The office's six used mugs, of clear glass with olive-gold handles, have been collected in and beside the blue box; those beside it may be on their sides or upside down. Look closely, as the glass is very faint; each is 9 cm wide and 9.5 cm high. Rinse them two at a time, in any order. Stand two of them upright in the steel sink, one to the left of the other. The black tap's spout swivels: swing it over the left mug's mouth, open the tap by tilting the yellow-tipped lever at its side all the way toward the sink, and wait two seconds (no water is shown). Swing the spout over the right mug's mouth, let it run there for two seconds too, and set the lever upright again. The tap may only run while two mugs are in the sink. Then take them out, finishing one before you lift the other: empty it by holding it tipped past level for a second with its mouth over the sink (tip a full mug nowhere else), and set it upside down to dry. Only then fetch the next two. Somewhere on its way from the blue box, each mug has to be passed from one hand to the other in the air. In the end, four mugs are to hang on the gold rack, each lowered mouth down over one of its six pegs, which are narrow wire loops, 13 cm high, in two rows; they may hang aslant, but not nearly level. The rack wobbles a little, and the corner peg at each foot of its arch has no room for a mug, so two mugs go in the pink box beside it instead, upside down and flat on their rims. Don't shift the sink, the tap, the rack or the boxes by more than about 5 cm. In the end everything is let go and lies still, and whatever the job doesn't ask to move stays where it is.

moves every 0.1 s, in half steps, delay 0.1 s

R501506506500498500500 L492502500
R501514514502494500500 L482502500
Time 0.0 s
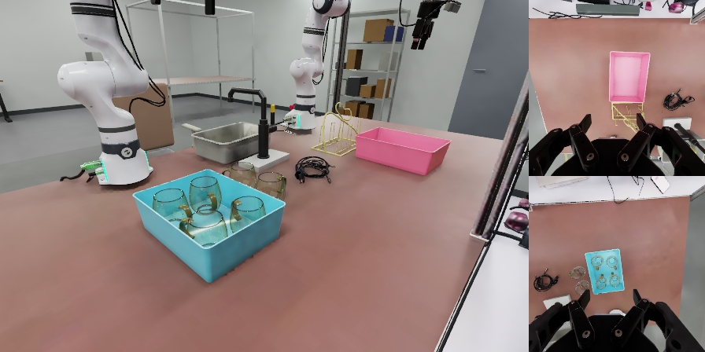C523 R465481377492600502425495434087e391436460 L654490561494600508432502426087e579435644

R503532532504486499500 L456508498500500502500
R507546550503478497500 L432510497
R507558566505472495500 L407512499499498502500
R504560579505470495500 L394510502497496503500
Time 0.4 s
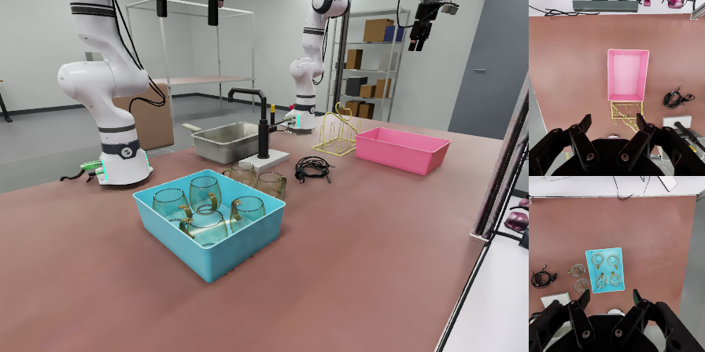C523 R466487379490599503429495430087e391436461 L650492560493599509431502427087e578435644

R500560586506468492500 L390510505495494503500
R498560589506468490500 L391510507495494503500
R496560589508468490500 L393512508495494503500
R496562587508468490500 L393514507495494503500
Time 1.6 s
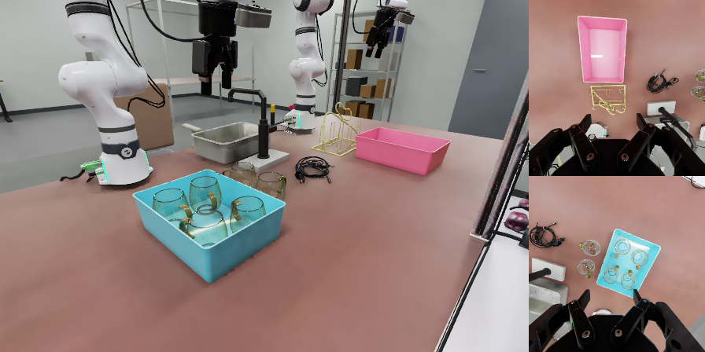C523 R470518411491599510468506406087e381432473 L607499559486599508433497426087e558430658

R501558582508470490460 L398514503494494501500
R501556582508470490460 L397514506494494501500
R500556580508468490460 L397512506495494503500
R502556580508468490473 L399512505495492503500
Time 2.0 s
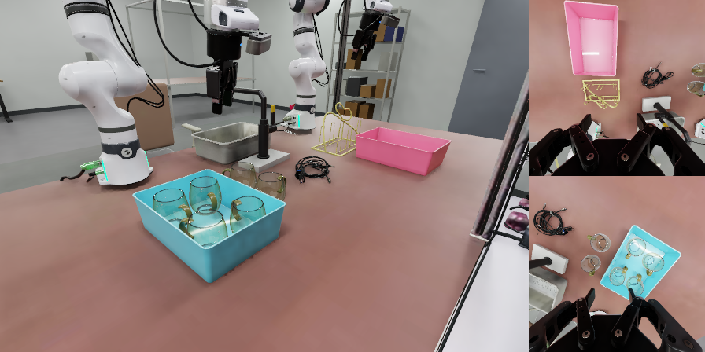C523 R472529423490599513484511402056e379432475 L590502559484598508433495426087e553429662

R502556580508468490488 L400512505495492503500
R502556580506470490500 L400514505494492501500
R502556578506470490500 L400514505494494501500
R502556578508470492500 L400514505495494503500
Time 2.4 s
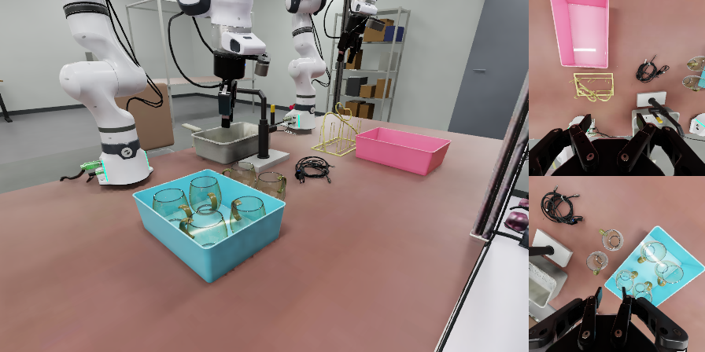C523 R473538432490598514498514401044e380432476 L578504558482598507434494425087e549430665

R504556577508470492500 L400512505495494503476
R505556575508470492500 L402512504495494503476
R509560574508468492500 L402512504495492503478
R511564573508468492500 L402512504493492504495
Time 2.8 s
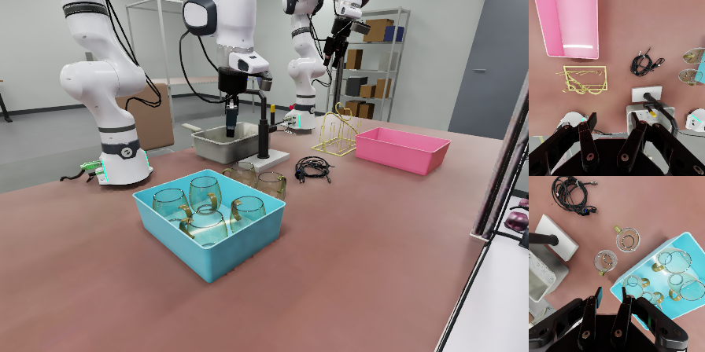C523 R473548444489598516516517403044e381432476 L562506558479598507435492425063e546430668

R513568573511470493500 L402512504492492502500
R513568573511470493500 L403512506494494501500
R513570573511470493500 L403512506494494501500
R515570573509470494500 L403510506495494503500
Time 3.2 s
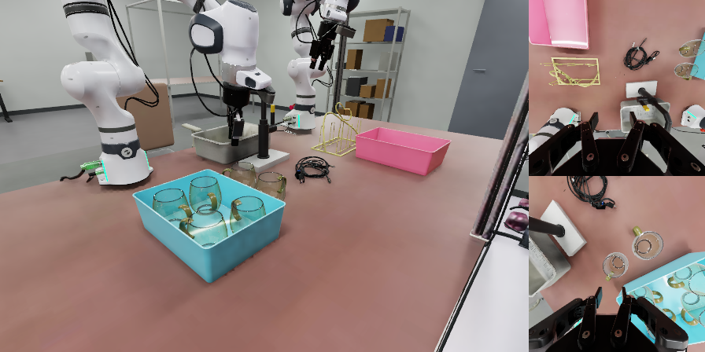C523 R474558455488598518531521407044e384433476 L547509558478597506435490424064e543431671

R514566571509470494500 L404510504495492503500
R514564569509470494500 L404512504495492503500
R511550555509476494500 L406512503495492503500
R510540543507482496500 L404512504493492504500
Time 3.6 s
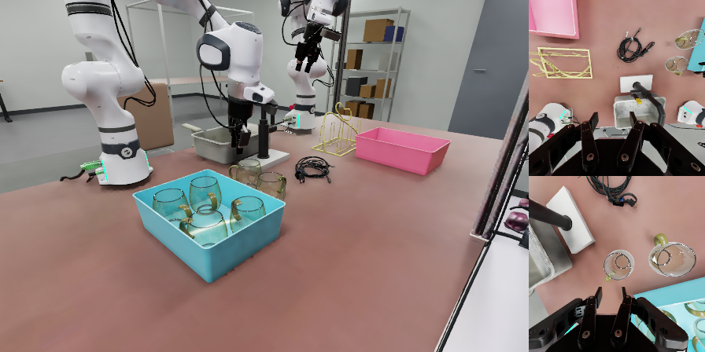C523 R475567463487597519543523413044e389433475 L535511557476597506436489424064e542431672

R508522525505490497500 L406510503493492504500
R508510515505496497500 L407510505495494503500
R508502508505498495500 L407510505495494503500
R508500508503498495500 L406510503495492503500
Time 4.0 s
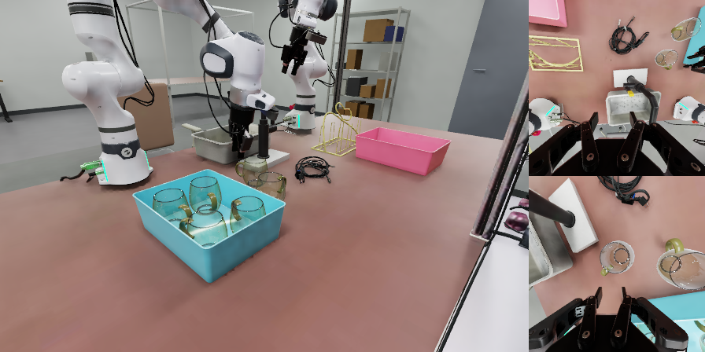C523 R475570467486597519547524415044e392434475 L521513557474596505437487424064e540431673

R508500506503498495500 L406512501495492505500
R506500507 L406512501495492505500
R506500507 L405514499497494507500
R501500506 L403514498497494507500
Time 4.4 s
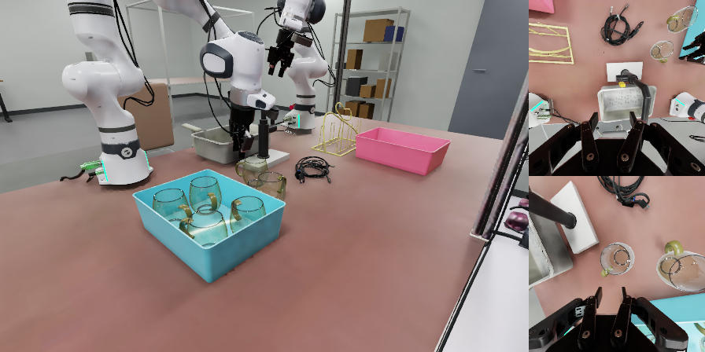C523 R476570467487597520548524416044e392434475 L507515557473596503438485423064e539432673

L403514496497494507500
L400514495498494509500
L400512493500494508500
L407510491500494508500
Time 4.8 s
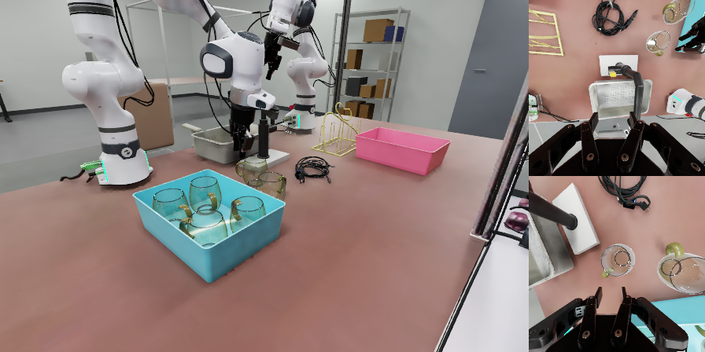C523 R476570468488597521549524416044e392434475 L492519558472596501439483422064e538432672

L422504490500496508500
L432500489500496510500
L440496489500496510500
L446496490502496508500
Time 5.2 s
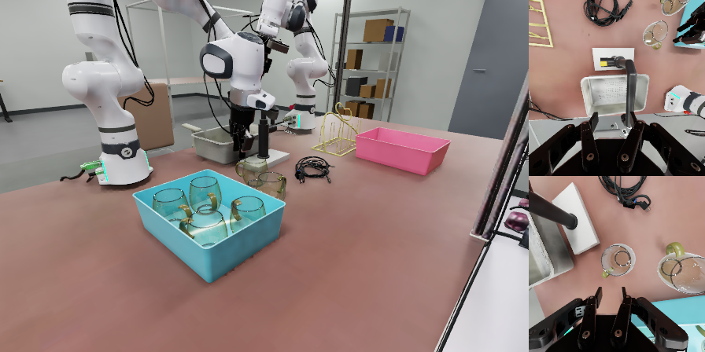C523 R476571468488597521549524416044e392434475 L483521558470596501440482422064e539431670

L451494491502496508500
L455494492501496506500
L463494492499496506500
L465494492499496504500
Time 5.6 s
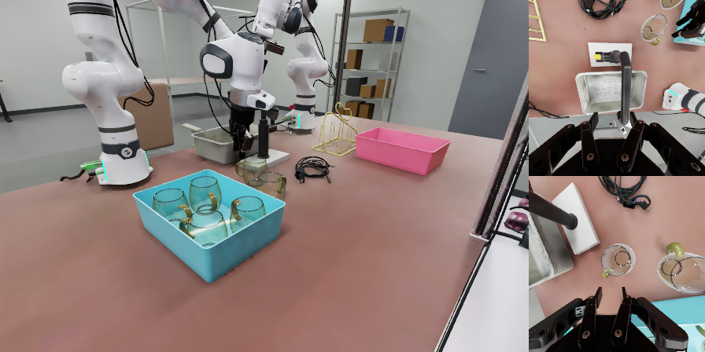C523 R476571468488597521549524416044e392434475 L479521557469595501440481422064e539431668

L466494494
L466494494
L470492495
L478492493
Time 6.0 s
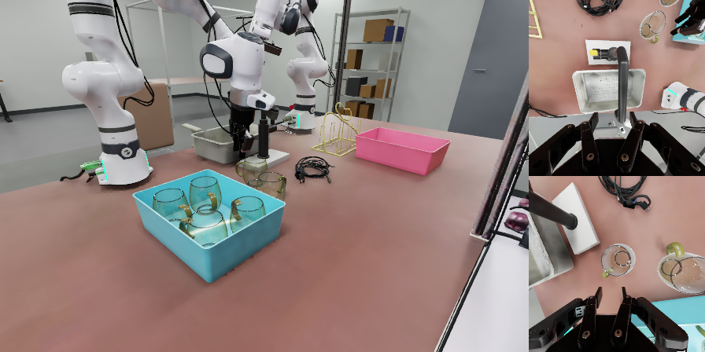C523 R476571468488597521549524416044e392434475 L476522558468595500441481422064e539431667

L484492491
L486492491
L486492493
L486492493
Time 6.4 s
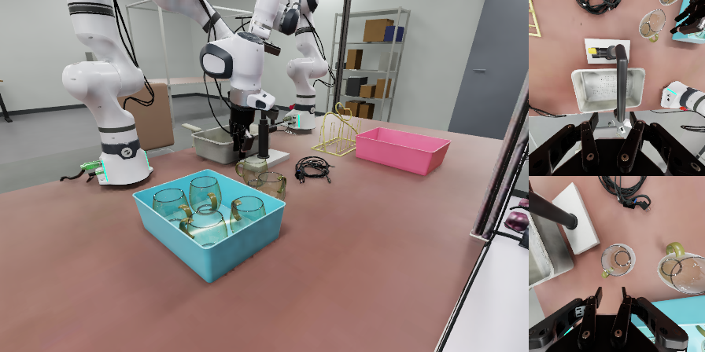C523 R476571468488597521549524416044e392434475 L475521557468595500441480422064e539431666

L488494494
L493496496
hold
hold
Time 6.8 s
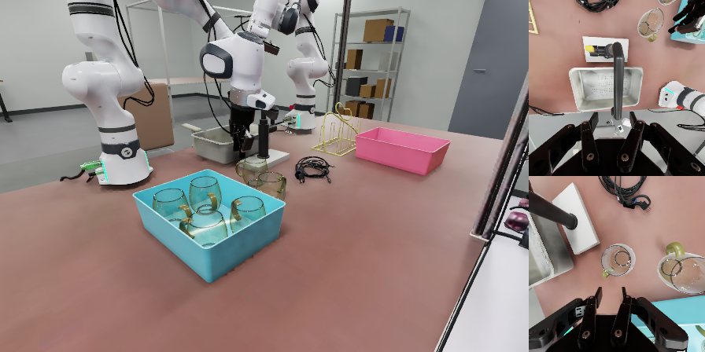C523 R476571468488597521549524416044e392434475 L473520557467594500442480421064e540431666

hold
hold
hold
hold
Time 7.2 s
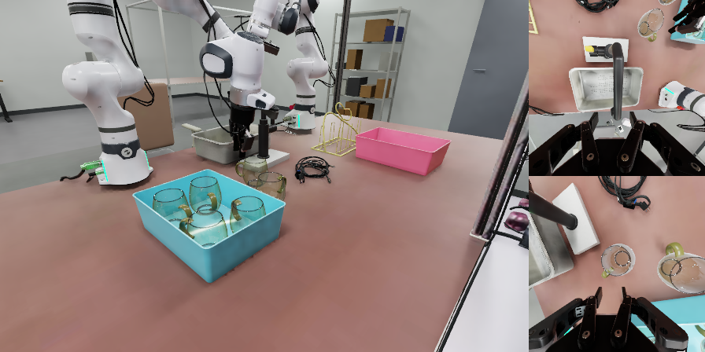C523 R476570468488597521549524416044e392434475 L473521556467594500442480421064e540431665

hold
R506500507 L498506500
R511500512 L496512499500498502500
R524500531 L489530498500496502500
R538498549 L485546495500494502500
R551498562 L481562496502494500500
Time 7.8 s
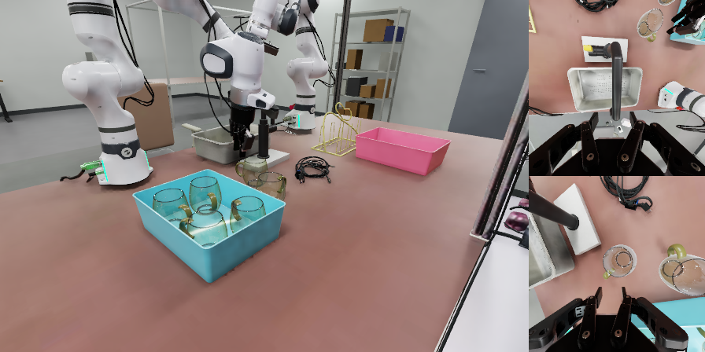C523 R477570470488597521550524417044e392434475 L472522556467594499443479421064e540431664

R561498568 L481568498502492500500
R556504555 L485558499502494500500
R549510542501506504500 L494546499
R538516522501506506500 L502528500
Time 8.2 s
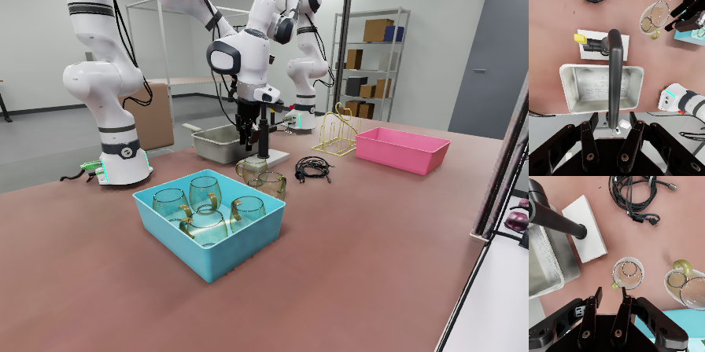C523 R482568479489597520551523417044e392434477 L468530555466594499446480419064e542431658

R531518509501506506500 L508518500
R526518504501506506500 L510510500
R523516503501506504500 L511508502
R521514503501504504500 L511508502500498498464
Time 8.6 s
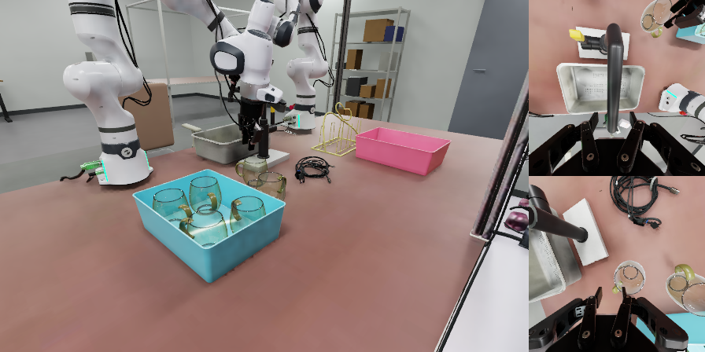C523 R483568480489597520550523417044e394435477 L467531555466594499446480418064e543431656

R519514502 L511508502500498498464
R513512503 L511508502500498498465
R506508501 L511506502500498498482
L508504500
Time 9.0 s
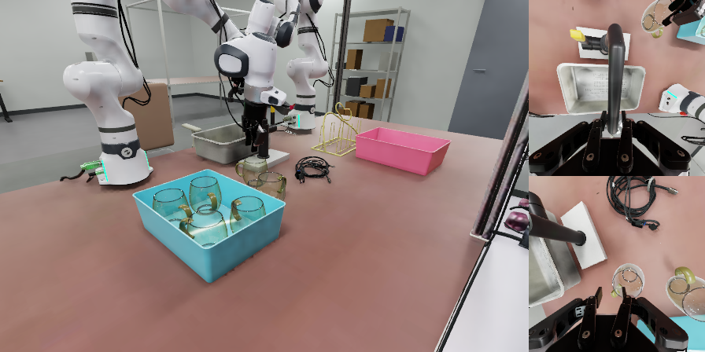C523 R486570481488597522548525416044e398436475 L468532555466594499446480418027e543431656

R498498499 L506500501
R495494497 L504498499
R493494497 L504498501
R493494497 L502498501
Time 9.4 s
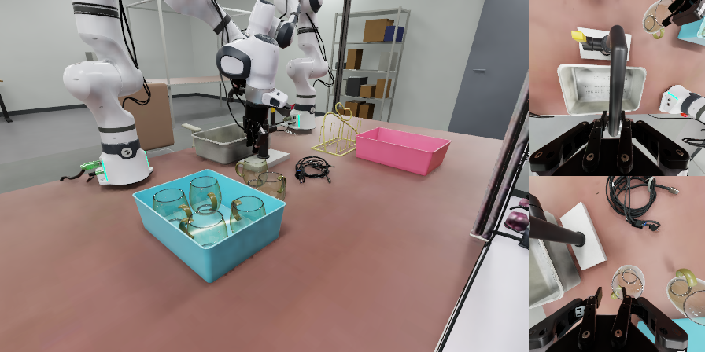C523 R487571481488597522548525416044e399436475 L468533555466594499446480418028e543431656

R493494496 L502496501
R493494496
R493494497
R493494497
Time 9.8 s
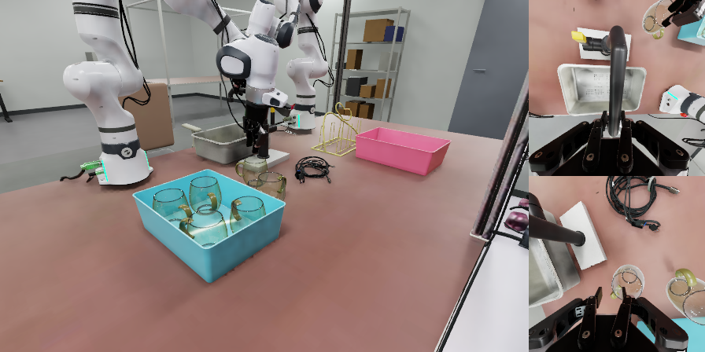C523 R487571481488597521549525416044e399436475 L469533555467594499446480418028e543431657

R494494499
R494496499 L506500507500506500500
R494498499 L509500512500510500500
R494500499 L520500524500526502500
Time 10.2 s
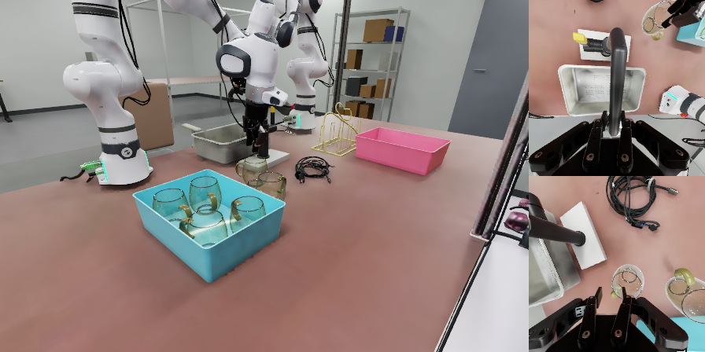C523 R487570481488597521549524416044e398436475 L469532555467595498446480419028e542431658

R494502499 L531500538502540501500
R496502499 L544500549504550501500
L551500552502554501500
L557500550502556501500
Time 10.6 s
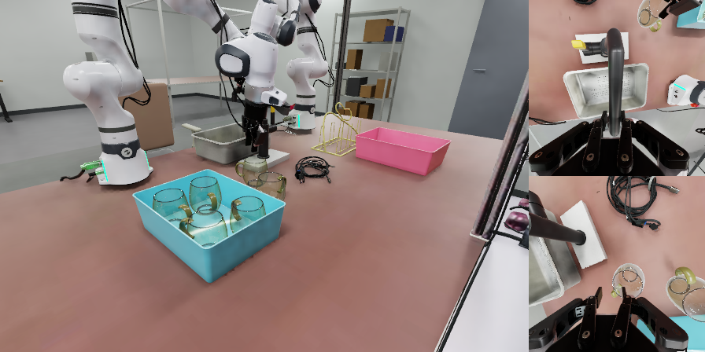C523 R486570481487597521549524416044e398436475 L474532560469595505429480432028e542431660

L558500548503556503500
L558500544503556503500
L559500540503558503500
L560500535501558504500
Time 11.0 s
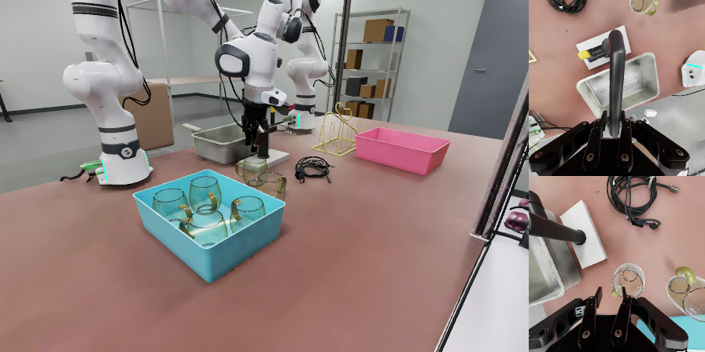C523 R486570481487597521549524416044e398435476 L481532564471595513415481450028e541431662

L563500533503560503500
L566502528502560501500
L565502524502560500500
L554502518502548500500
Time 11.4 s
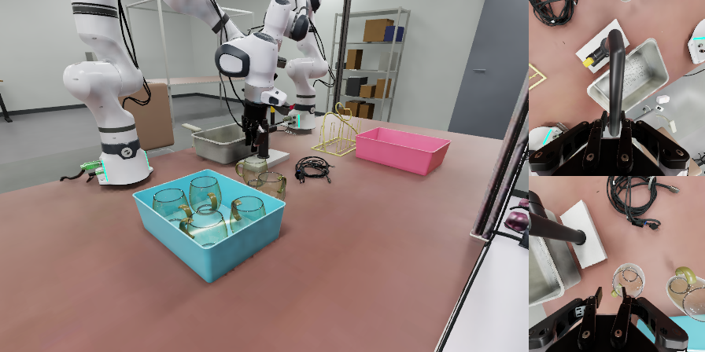C523 R486570481487597521549524416044e398435476 L490532567474595520405479475028e542431663

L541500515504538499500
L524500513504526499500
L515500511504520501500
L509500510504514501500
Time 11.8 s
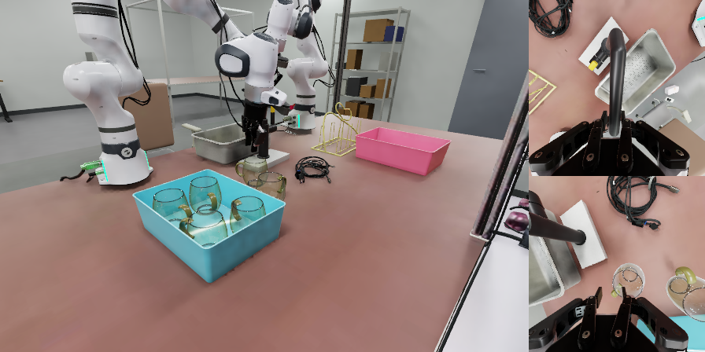C523 R486570481487597521549524416044e398435476 L495533569478595523403480490028e543431663

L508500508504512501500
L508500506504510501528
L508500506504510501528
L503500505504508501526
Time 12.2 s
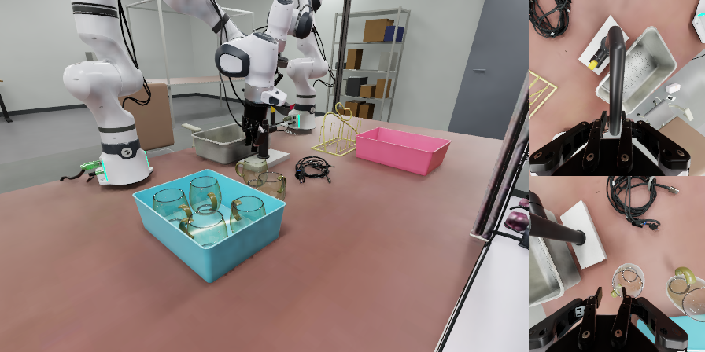C523 R486570481488597521549524416044e398435476 L496533569479595524402480492036e543431663

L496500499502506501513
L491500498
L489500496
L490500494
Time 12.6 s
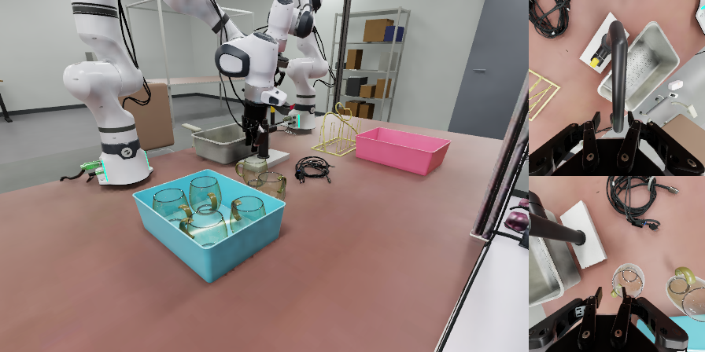C523 R486570481488597521549524416044e398435476 L497532571480595525402481495056e543430663

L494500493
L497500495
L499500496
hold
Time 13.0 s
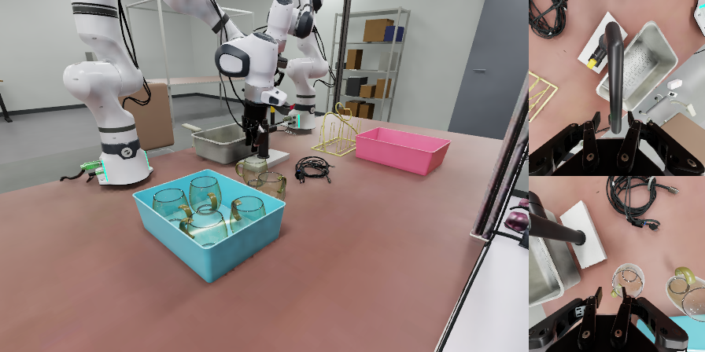C523 R486570481488597521549524416044e398435476 L496532570479594526402480495056e544430661

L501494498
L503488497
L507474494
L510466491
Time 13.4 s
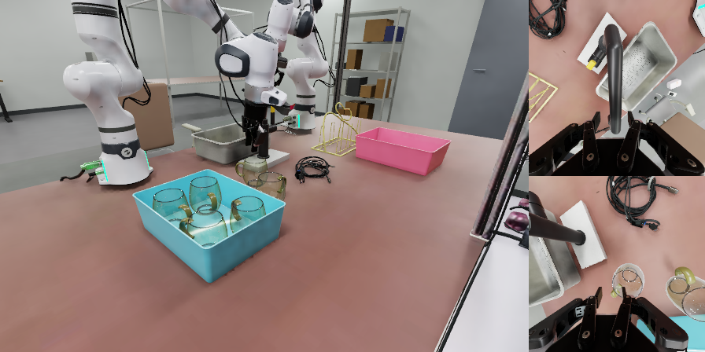C523 R486570481488597521549524416044e398435476 L496532569479594526402480495056e544430661

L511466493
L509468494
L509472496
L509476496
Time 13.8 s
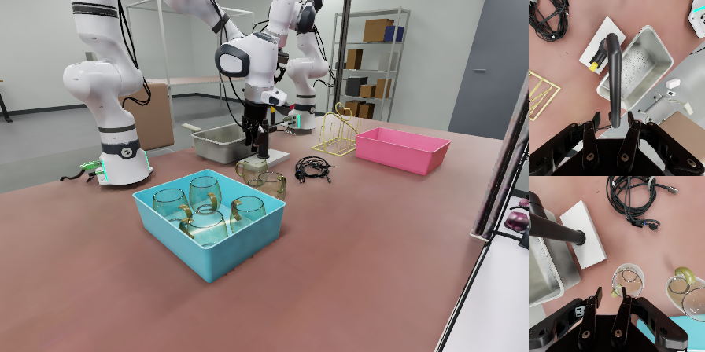C523 R486570481488597521549524416044e398435476 L497527568479594526402479495056e545430661

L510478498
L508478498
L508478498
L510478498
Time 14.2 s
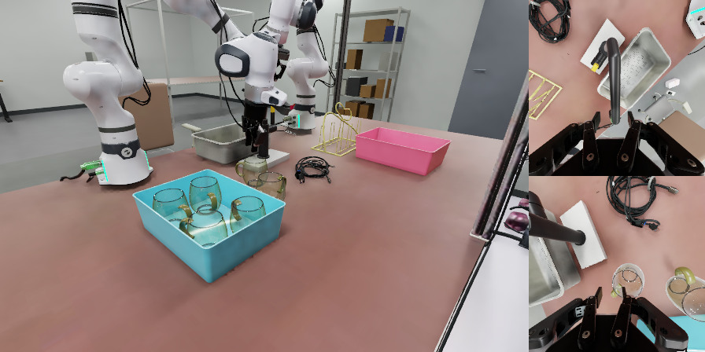C523 R486570481488597521549524416044e398435476 L498524567479594527402479496056e545430660

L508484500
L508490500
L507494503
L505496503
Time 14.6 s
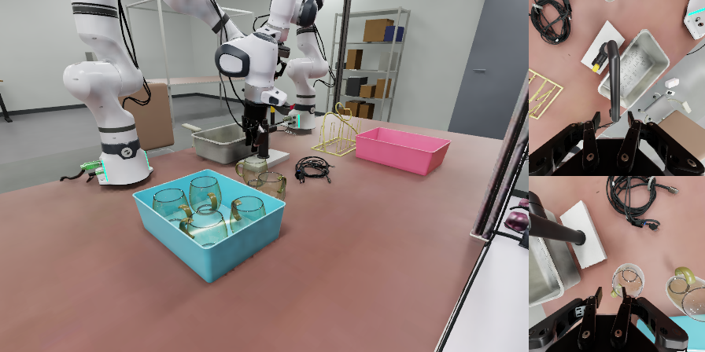C523 R486570481488597521549524416044e398435476 L498522566479594527402479496056e545430660

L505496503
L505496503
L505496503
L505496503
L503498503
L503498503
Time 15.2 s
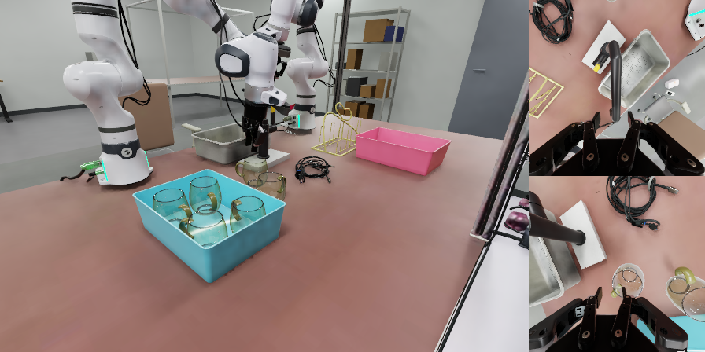C523 R486570481488597521549524416044e398435476 L499522566479594527402479495056e545430661

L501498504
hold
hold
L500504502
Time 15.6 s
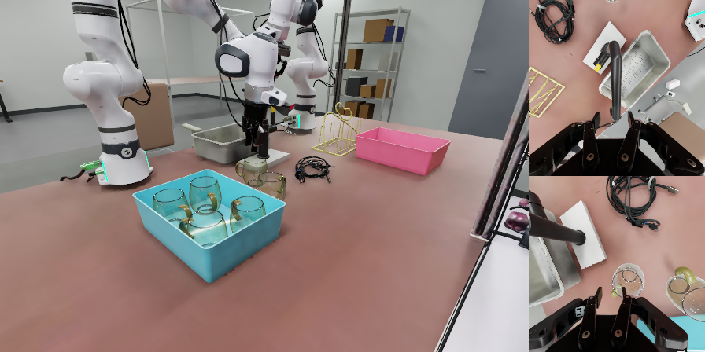C523 R486570481488597521549524416044e398435476 L499521567480594526402480495056e544430661

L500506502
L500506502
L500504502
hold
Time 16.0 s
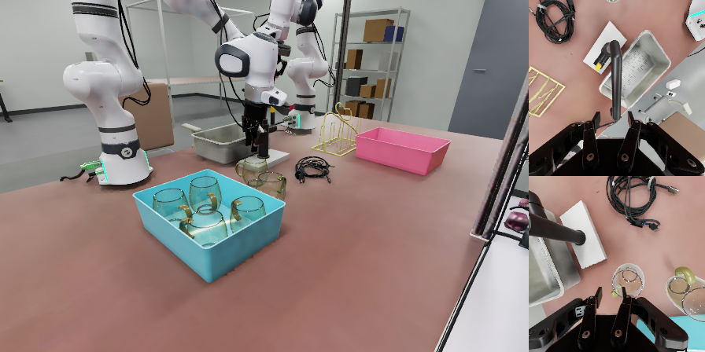C523 R486570481488597521549524416044e398435476 L499522567480594526402481495056e544430662

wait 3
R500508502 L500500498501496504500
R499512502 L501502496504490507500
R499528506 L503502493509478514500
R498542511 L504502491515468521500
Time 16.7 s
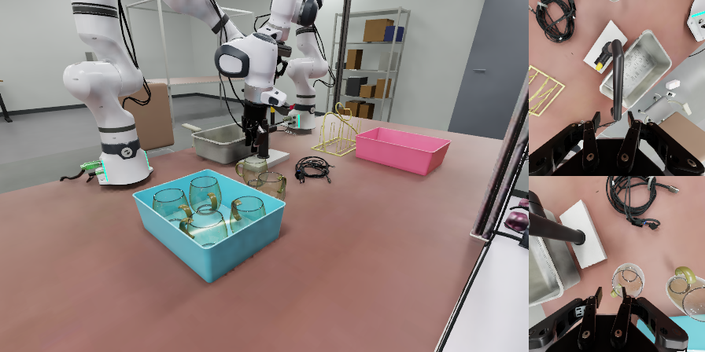C523 R485570481488597521549524416044e398436475 L499522567479594526402480492056e544430661

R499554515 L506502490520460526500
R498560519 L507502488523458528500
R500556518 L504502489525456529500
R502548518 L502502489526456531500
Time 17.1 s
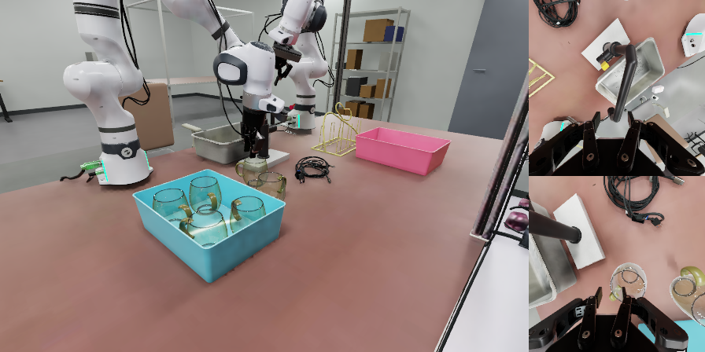C523 R484577481488597520549523416044e400436475 L502522565464589527408471472056e546430661

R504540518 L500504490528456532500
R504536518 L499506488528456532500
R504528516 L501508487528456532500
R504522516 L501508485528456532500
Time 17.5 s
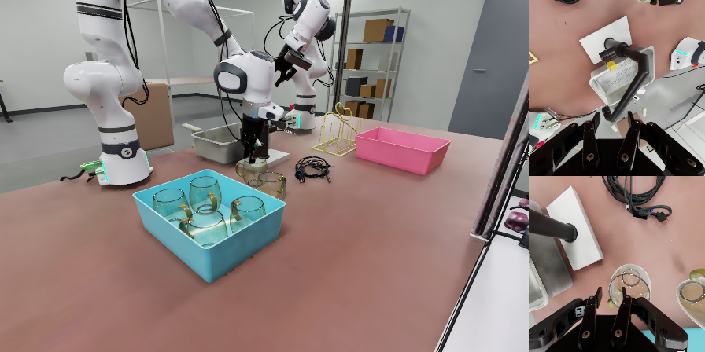C523 R484582482488597520549523416044e404438474 L504523564446580526422464449056e547430660

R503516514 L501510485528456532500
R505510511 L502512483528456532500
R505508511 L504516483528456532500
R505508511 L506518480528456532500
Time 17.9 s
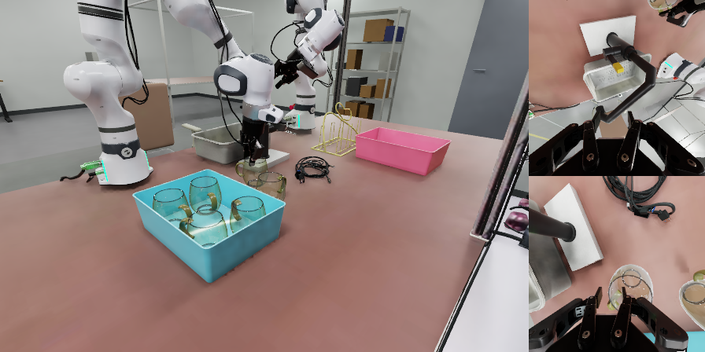C523 R484583482488597520549523416044e405438474 L506524562428567519445461426056e549430658

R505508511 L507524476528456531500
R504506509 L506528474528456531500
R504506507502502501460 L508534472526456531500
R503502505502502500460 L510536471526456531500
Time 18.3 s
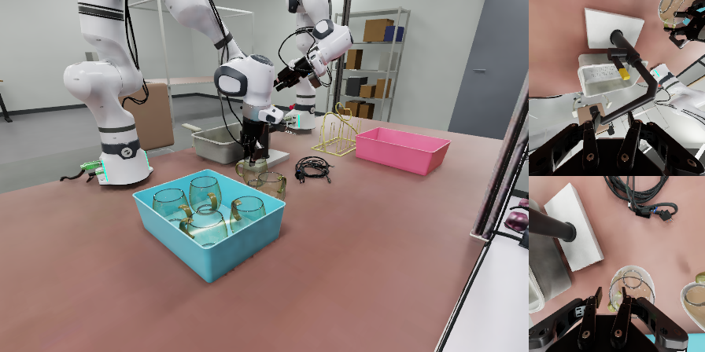C523 R484584483487597520549524416044e406439474 L508527560417556510465464414056e551430657

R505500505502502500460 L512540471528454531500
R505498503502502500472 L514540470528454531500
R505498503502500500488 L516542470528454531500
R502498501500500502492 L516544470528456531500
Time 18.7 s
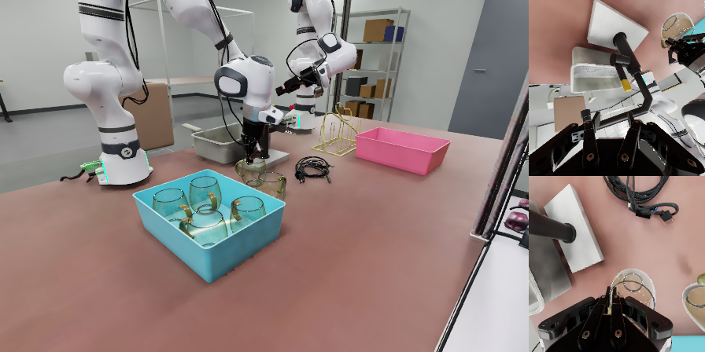C523 R484585484488597520549524416008e406439474 L510532557410543495491471405056e554430654

R502492500500500502492 L515546468528456531500
R502484500500500502492 L517548467528456532500
R500466500 L517548467528456531500
R500446500 L517548469526458531500
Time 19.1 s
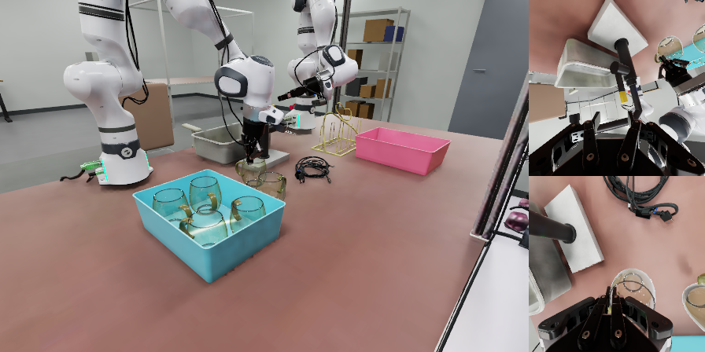C523 R484585484488597521548524416009e406439474 L514538553408532478517482403056e558431650

R500428500 L513540474522468526500
R497418497 L508532480517478519500
R495416495 L504522483511484514500
R490422494 L500514484509490510500
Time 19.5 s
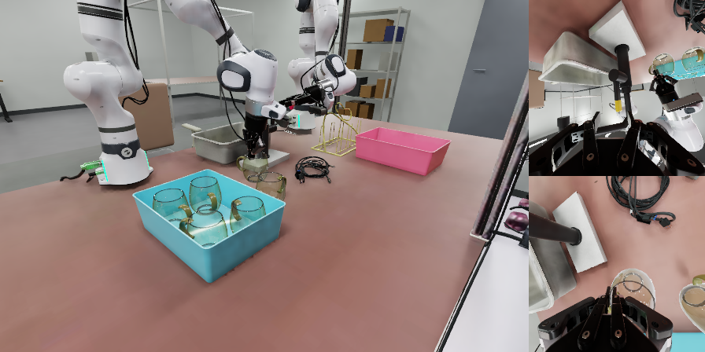C523 R486578485487597522549525417008e404438475 L516543551409525465534493406056e561432646

R488434493 L497510488506494507500
R488444493 L496510491505496505500
R488450493 L496510491505496505500
R489454490 L496510493505496505500
